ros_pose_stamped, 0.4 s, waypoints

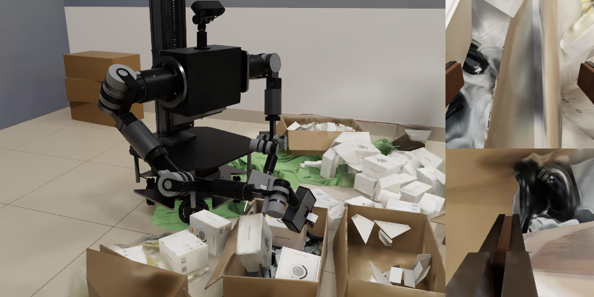R 665 -41 158, 6 64 -77, 1 -77 -64, 0. L 462 -118 166, 20 -72 -67, -80 -51 31, 74. Base. Camera 1302 -1250 947, -62 70 -34, 75 66 0
right_pose: {position: {x: 0.6654, y: -0.0405, z: 0.1583}, orientation: {x: -0.940, y: 0.003, z: -0.029, w: 0.341}}
right_gripper: {position: 0.0000}
left_pose: {position: {x: 0.4624, y: -0.1180, z: 0.1659}, orientation: {x: 0.828, y: -0.385, z: 0.265, w: 0.310}}
left_gripper: {position: 0.0737}
base: {forward: 0.0000, left: 0.0000, turn_left: 0.000}

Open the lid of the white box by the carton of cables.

right_pose: {position: {x: 0.6663, y: -0.0510, z: 0.1579}, orientation: {x: -0.939, y: -0.011, z: -0.023, w: 0.342}}
left_pose: {position: {x: 0.4579, y: -0.1039, z: 0.1658}, orientation: {x: 0.835, y: -0.374, z: 0.266, w: 0.303}}
left_gripper: {position: 0.0740}
